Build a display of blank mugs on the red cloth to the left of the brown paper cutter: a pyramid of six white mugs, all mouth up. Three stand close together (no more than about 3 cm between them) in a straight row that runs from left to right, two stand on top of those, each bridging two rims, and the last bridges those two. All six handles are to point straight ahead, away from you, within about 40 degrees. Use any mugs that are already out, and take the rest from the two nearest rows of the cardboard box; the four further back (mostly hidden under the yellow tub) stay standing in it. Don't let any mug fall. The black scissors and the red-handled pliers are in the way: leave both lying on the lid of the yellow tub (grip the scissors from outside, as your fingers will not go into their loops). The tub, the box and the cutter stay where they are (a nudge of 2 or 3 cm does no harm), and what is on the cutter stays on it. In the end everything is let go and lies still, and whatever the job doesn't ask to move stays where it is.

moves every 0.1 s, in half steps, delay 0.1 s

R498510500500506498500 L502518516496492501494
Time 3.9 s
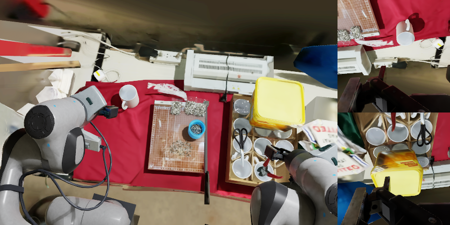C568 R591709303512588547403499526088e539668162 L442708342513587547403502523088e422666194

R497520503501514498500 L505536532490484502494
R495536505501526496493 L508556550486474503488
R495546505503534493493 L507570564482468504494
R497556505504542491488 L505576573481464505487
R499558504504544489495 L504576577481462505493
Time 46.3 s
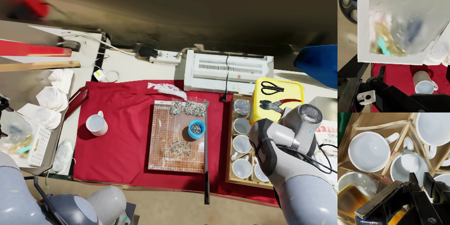C568 R602767321500600497407499464018e557640231 L359720330500600500501500600088e438641241

R506508527506502501500
R505508528506502501500
R504508526
R503508522
R502506518
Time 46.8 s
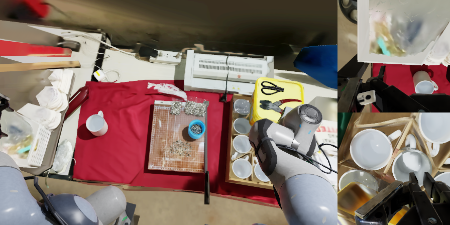C568 R602768322501600499406501465018e557640231 L359720330500600500501500600088e438641241

R501502512
R500498510
R502494508
R501494504
hold
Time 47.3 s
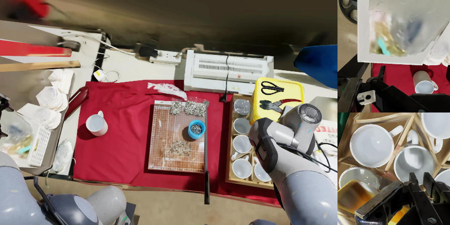C568 R603768324501600500406501465018e558640233 L359720330500600500501500600088e438641241

hold
R497500497
R499500496
R499500496
R499500496
R499500496
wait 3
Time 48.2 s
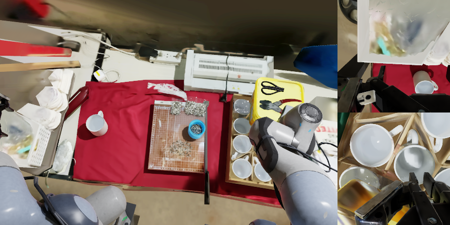C568 R602768324500600500406500466018e559641234 L359720330500600500501500600088e438641241

hold
R500520498
R500542498
R500566498
R500586498
R500592498
R501588498
R503574497
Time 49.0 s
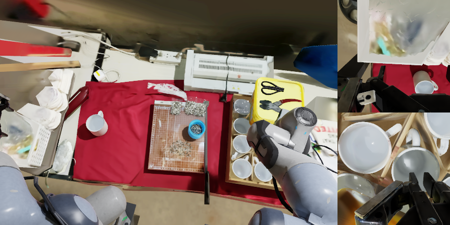C568 R601779324498600499406498466018e563642239 L359720330500600500501500600088e438641241

R507562496
R507540494
R509522494501500494500
R509510494501500494500
R509502496503500493500
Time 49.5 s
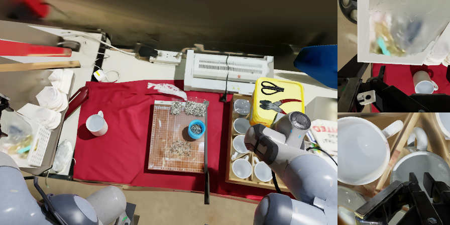C568 R601788324497600499406496465018e568644245 L359720330500600500501500600088e438641241

R509502496503500493500
R509502496503500493500
R507502494501502494540
R503502493501502496540
R499502494500502498540
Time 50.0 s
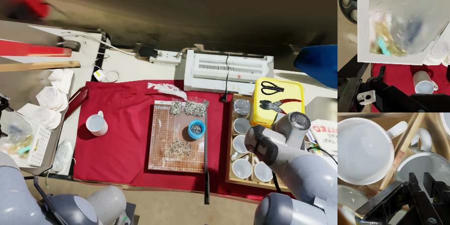C568 R602788324499600499406499465024e568644245 L359720330500600500501500600088e438641241

R497500495500500498534
R497498497500500498522
R498498499500500498516
R498498499500500500516
R498498499500500500516
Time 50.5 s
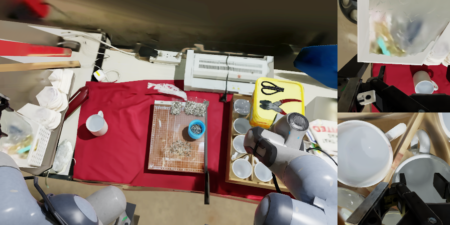C568 R602788324500600499406499465047e568644245 L359720330500600500501500600088e438641241

R498496499500500500516
R498496499500500500516
R498496499500500500516
R498498499500500500516
R498478499500500500516
R498458499500500500516
R498422499500500500516
R498386500500500500516
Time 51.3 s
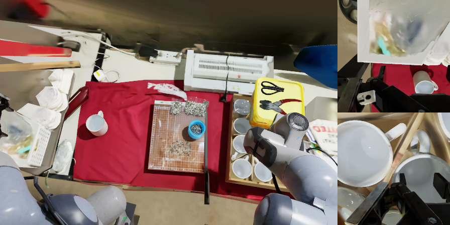C568 R602788324500600499406500465048e567644244 L359720330500600500501500600088e438641241

R498360500500500502516
R495344505502500501516
R494348508503498503516
R494360510503496505516
R492402510503496505516
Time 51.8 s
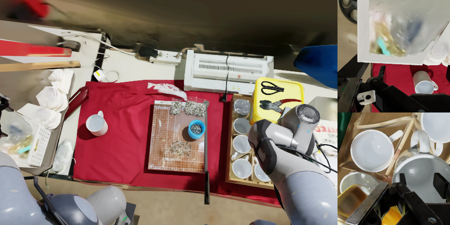C568 R603767322503600498406502467048e558640232 L359720330500600500501500600088e438641241

R493440512502496508516
R493470514502496508516
R493486514500494508516
R494488516500494508516
R494488516500494508516
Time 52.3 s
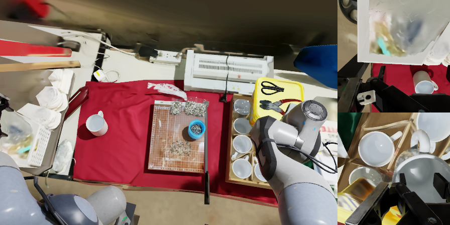C568 R603759322503600499406503467048e554640226 L359720330500600500501500600088e438641241

R495488515500496508516
R499488515501498504516
R503494512500498502516
R504502507500500502516
R501506504499500502516
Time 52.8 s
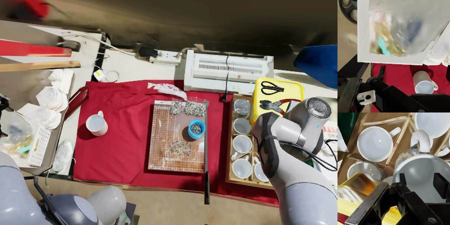C568 R602756324500600500406500465048e554640226 L359720330500600500501500600088e438641241

R502508501498500500516
R502506501498500500516
R502502500500500500516
R502500500500500500516
R501498498501500498516
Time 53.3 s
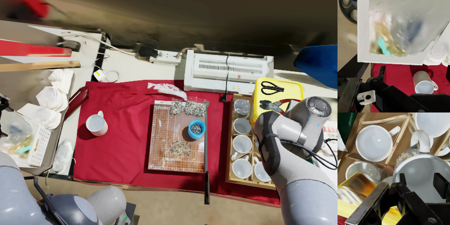C568 R602757324499600499406499465048e555640228 L359720330500600500501500600088e438641241

R501496498501500498516
R501498498501500498516
R501498498501500498516
R501498498501500498516
R501498498501500498516
R501498498501500498516
R501498498501500498516
R501498498501500498516
R501498498500500498516
R499498496500500498516
R499498496500500498516
R479488499500492498516
R459478501500482498516
R431480504500470498516
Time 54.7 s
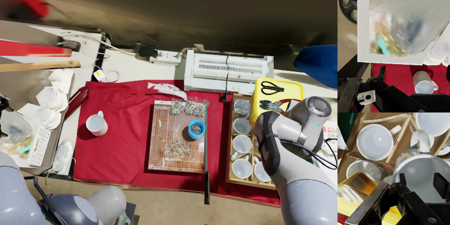C568 R602757325500600500407500464048e555640228 L359720330500600500501500600088e438641241

R410484503498462500516
R397492500498458500516
R393496499497458503516
R393500499497458503516
R395500498497458505516
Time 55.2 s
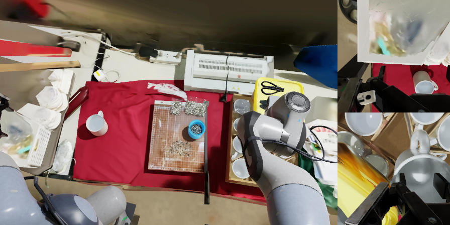C568 R587755328502600500418502443048e551640224 L359720330500600500501500600088e438641241

R395500498497458505516
R395500500497458507516
R395500500497458507516
R395500500497458505516
R395500500497458505516
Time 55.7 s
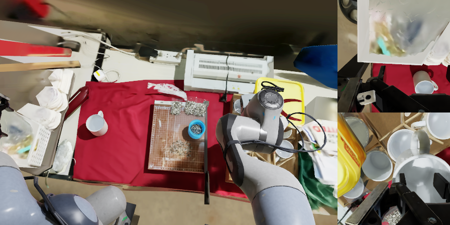C568 R569755330502600501437502422048e549640222 L359720330500600500501500600088e438641241

R393500501497458505516
R394500503497458507516
R394500505497458507516
R395500508497458507516
R396500512497458505516
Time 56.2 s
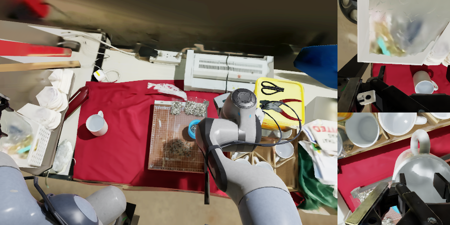C568 R551755331503600501461502408048e548640222 L359720330500600500501500600088e438641241

R393500517497458507516
R392500522497458507516
R391504524496458507516
R390508528494458508516
R388512529494458508516
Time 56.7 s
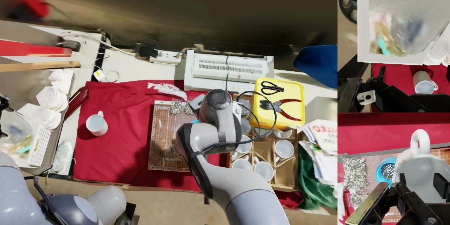C568 R532754332503600503490503401048e547640222 L359720330500600500501500600088e438641241

R388514531492458508516
R388516531491456506516
R390514532493456506516
R392514532493456504516
R394514531492456502516
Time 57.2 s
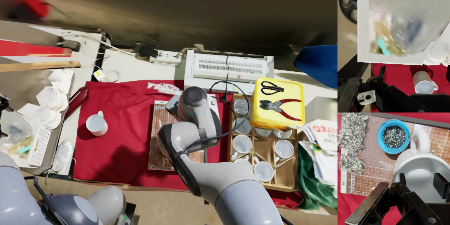C568 R515754334501600503514502401048e547640228 L359720330500600500501500600088e438641241

R394516531492456502516
R392520530492456502516
R394528529492456502516
R395536527492456502516
R398544528492458502516
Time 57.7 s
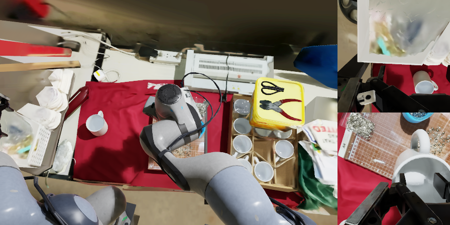C568 R498755337501600503541503409048e546642237 L359720330500600500501500600088e438641241

R398550528492460502516
R398556530492460502516
R394558531493460504516
R394560531493460504516
R392560532493460504516
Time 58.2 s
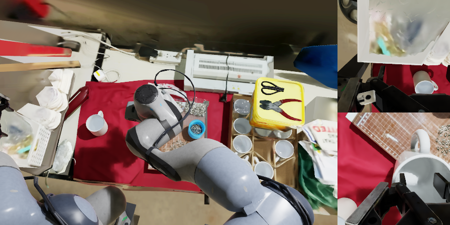C568 R482762339502600502563501422048e544645249 L359720330500600500501500600088e438641241

R392558530495460503516
R392558530495460503516
R392560528495462503516
R393560527495462503516
R395562525492462502516
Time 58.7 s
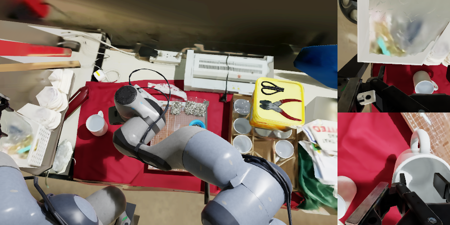C568 R465769341501600503580501440048e540652262 L359720330500600500501500600088e438641241

R395562525492460502516
R397564525492460500516
R405562523492464500516
R428552519494474499516
R439552519493480497516
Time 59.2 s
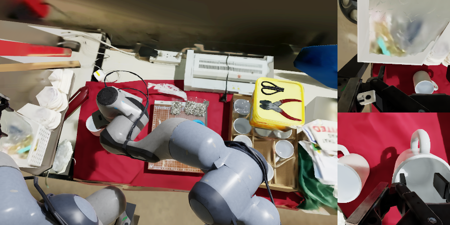C568 R448776344499600503592502462048e533662273 L359720330500600500501500600088e438641241

R450550516493482497516
R456548515493484497516
R462546513495488497516
R472548511495492495516
R480548509495496495516
